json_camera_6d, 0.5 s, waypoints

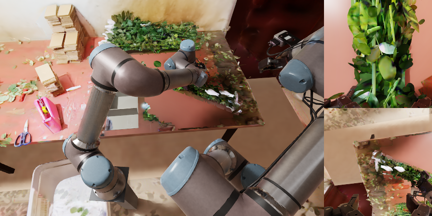R 431 -147 728, 3 9 100, -100 -6 4, 87. L 184 -145 1190, 18 57 80, 45 -77 44, 88. Camera 960, 0 -55 -83
{"right": {"position": [0.431, -0.147, 0.728], "rotation": [-0.059, 0.995, -0.084, -0.998, -0.056, 0.037], "gripper": 0.087}, "left": {"position": [0.184, -0.145, 1.190], "rotation": [-0.874, -0.284, 0.394, 0.452, -0.774, 0.444], "gripper": 0.088}}

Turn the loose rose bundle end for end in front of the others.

{"right": {"position": [0.431, -0.147, 0.728], "rotation": [-0.059, 0.995, -0.084, -0.998, -0.056, 0.037], "gripper": 0.088}, "left": {"position": [0.182, -0.141, 1.196], "rotation": [-0.878, -0.276, 0.392, 0.454, -0.741, 0.495], "gripper": 0.070}}
